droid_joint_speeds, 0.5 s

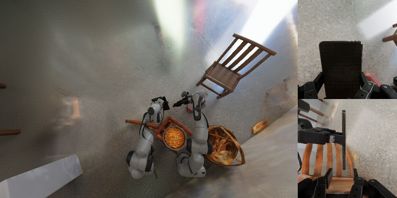R joints 0 38 -11 -71 57 77 -54, 648 -107 326, -26 81 -53, 51 -35 -79, 46. L joints -1 14 -18 -111 -24 151 -14, 682 6 299, 38 -39 -84, 15 -87 48, 74. Camera 445 82 1601, 21 8 -97, 2 -100 -8

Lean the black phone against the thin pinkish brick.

[0.21, -0.12, 0.01, -0.40, 0.04, 0.31, -0.11, 0.47, 0.00, 0.00, 0.00, 0.00, 0.00, 0.00, 0.00, 0.61]
